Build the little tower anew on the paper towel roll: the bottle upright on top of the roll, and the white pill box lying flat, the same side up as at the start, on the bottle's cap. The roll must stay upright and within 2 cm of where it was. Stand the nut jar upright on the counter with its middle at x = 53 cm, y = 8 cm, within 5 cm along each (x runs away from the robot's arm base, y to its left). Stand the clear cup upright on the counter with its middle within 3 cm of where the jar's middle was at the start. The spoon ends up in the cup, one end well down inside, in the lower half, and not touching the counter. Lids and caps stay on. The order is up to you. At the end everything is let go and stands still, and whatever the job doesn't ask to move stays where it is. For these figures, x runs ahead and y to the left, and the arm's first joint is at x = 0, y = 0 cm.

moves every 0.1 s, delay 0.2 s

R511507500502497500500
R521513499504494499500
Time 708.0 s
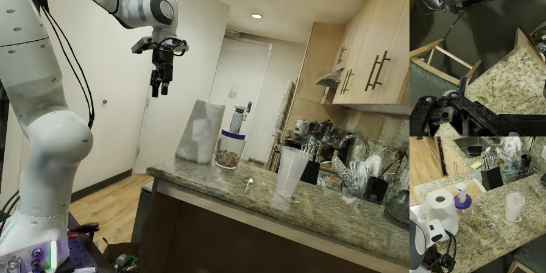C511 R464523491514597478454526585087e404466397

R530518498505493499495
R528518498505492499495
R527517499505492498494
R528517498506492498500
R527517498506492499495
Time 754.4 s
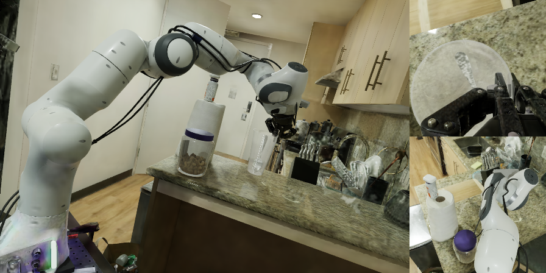C511 R588541531517581556586515451009e470490440

R480499523500498500490
R480499523500497499490
R479498523
R480498522500498500490
R479499523500497500490
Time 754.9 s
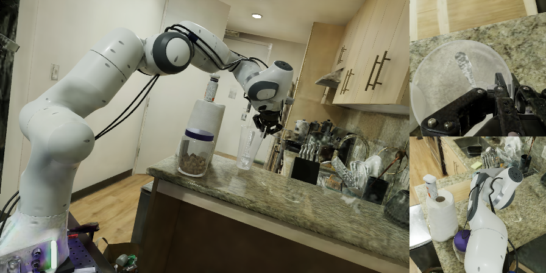C511 R577541543514581557589515456009e466489443

R480498523
R490499513
R491500511500499500490
R491502511
R489502514500498500490
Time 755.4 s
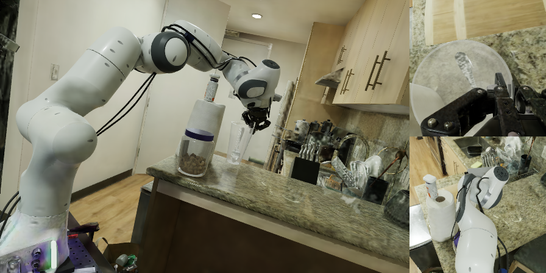C511 R567541554512581557590515459009e463489445

R493504512
R497506506
R498507504
R498504503
R499503503
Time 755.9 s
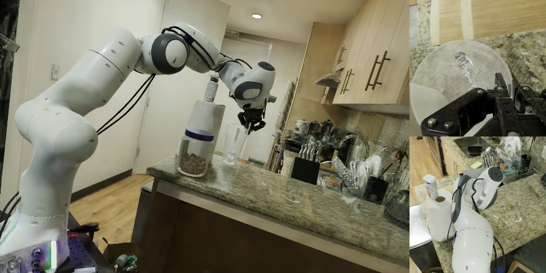C511 R563545559511581557591515461009e462489447

R501504501
R500506501
R500506502
R500504502
hold
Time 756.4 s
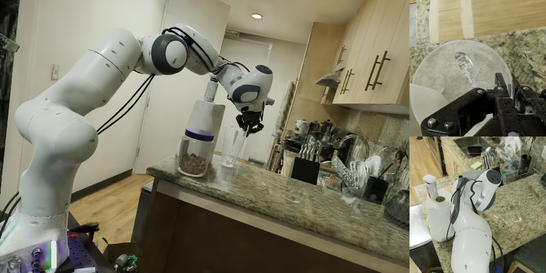C511 R562547559511582557591515461009e462490448

hold
hold
hold
hold
hold
hold
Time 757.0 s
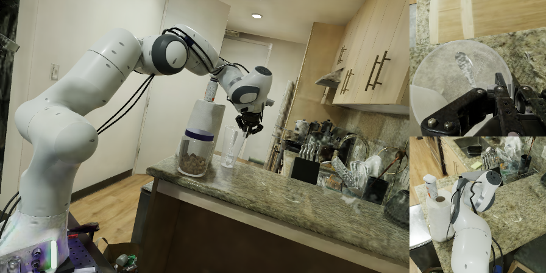C511 R562548560511581557591515461009e462490448

R500500500500500500526
R500499500500500500526
R500499499500500500525
R500499499500500500516
R498488491500499500508
R496477484
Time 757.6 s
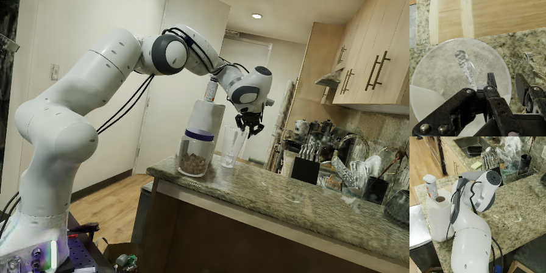C511 R562548560511581557591515461032e462489447

R498465472500500501513
R501463467499500500513
R507466465499500500536
R510467466500500500527
R511474471500500501538
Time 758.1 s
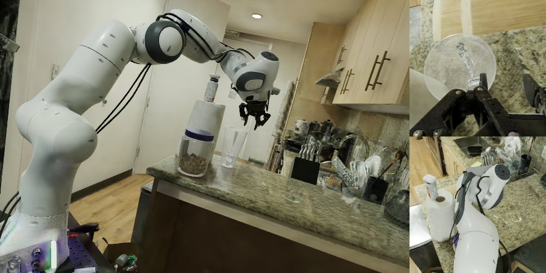C511 R563533549511581558591515462047e459483441

R508479478499500501532
R502491491499499500524
R500498498500500500515
R499502500500500500506
hold
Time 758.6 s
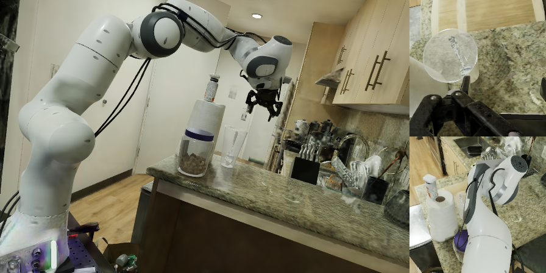C511 R567522538511581557591515462084e459480436

hold
hold
hold
hold
hold
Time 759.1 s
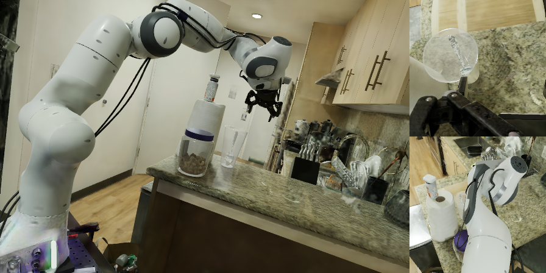C511 R567523538511581558591515462087e459480436

hold
hold
hold
hold
hold
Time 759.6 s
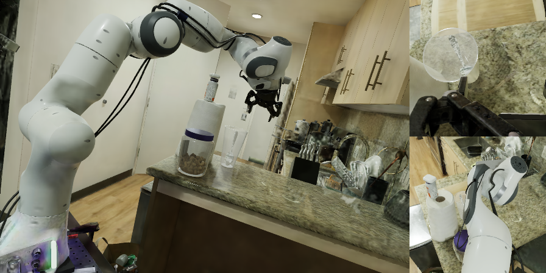C511 R567523538511581558591515462087e459480435

hold
hold
hold
hold
hold
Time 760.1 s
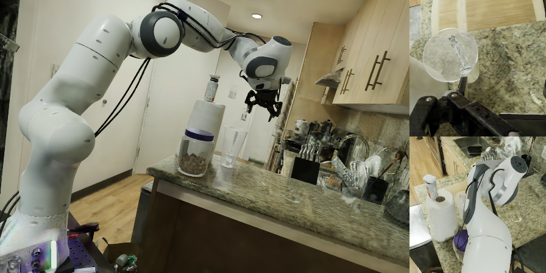C511 R567523538511581558591515462087e459480435

done
